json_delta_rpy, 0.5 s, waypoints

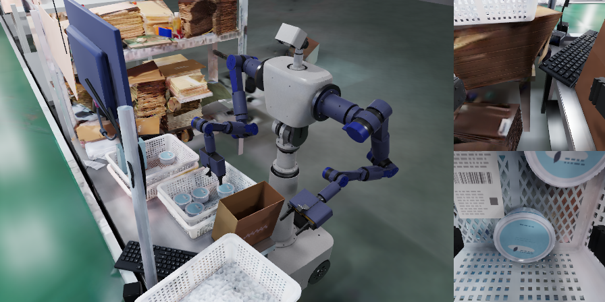R 416 -54 154, -7 6 -100, 6 -100 -6, 82. L 374 421 227, 94 -2 -35, -2 -100 0, 82. Camera 1080 1033 1188, -46 -68 -56, -83 56 0

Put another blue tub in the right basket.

{"right": {"position": {"x": -3.8, "y": 6.2, "z": -31.9}, "rotation": {"roll": 0.1, "pitch": 0.2, "yaw": 0.1}}, "left": {"position": {"x": -0.1, "y": -1.9, "z": 1.6}, "rotation": {"roll": -0.1, "pitch": -0.2, "yaw": 0.0}}}
